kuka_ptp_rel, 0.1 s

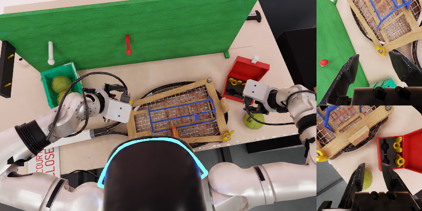R joints -63 -105 86 9 48 1 53, 232 -325 76, 26 27 -93, 86 -50 9, 37. L joints -102 85 -94 -34 -30 17 -37, 265 78 139, 30 -51 -80, -78 35 -51, 64. Camera 59 -4 692, 31 -4 -95, -11 -99 0

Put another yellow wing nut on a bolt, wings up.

R: PTP_REL {A1 0.42, A2 1.93, A3 -0.15, A4 3.98, A5 2.94, A6 0.87, A7 0.30}
R: GRIP(34.0)
L: PTP_REL {A1 1.92, A2 2.95, A3 -0.25, A4 -1.56, A5 -0.04, A6 -2.64, A7 4.33}
L: GRIP(63.8)
